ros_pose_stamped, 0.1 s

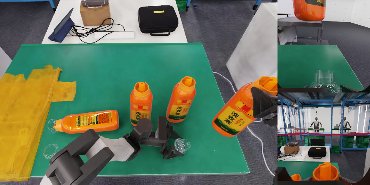R 357 -403 382, 99 9 13, 9 -100 1, 49. L 330 -267 21, -6 -99 -11, -100 6 7, 63. Camera 108 -92 715, 58 0 -81, 2 -100 1
right_pose: {position: {x: 0.3572, y: -0.4032, z: 0.3820}, orientation: {x: -0.658, y: -0.035, z: -0.751, w: 0.033}}
right_gripper: {position: 0.0490}
left_pose: {position: {x: 0.3302, y: -0.2666, z: 0.0210}, orientation: {x: 0.527, y: -0.525, z: 0.441, w: 0.502}}
left_gripper: {position: 0.0633}

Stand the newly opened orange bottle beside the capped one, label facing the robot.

right_pose: {position: {x: 0.3593, y: -0.4083, z: 0.3731}, orientation: {x: -0.664, y: -0.025, z: -0.746, w: 0.041}}
right_gripper: {position: 0.0073}
left_pose: {position: {x: 0.3254, y: -0.2720, z: 0.0187}, orientation: {x: 0.510, y: -0.532, z: 0.456, w: 0.499}}
left_gripper: {position: 0.0236}
